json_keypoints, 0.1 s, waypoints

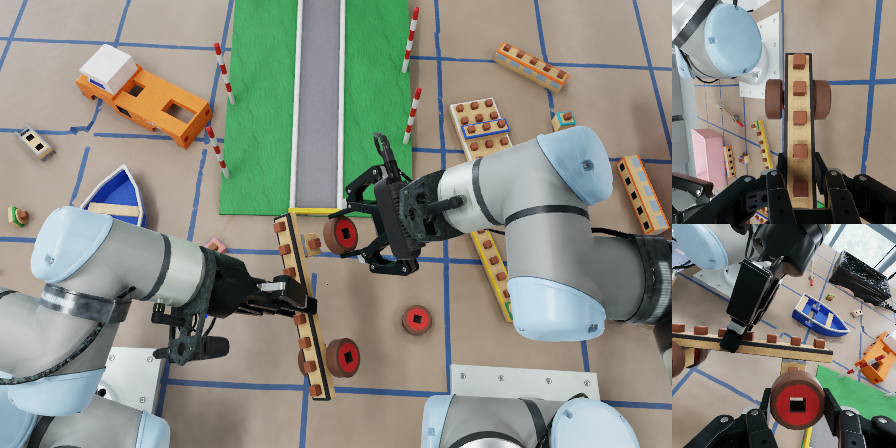R 248 -49 270, 2 71 -71, 87 34 36, 52. L 157 3 221, 0 -71 -71, 0 71 -71, 32. Camera -4 -44 900, 39 1 -92, 5 -100 1
{"right": {"points": [246.2, -134.0, 354.9, 216.7, -61.5, 257.1, 279.5, -37.2, 282.7]}, "left": {"points": [156.7, 88.1, 305.9, 157.1, 21.6, 202.6, 157.1, -15.1, 239.4]}}

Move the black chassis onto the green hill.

{"right": {"points": [242.9, -124.3, 352.3, 230.9, -45.2, 261.4, 259.2, -34.7, 272.5]}, "left": {"points": [157.0, 87.1, 306.7, 156.8, 10.6, 213.7, 156.9, -3.7, 227.6]}}
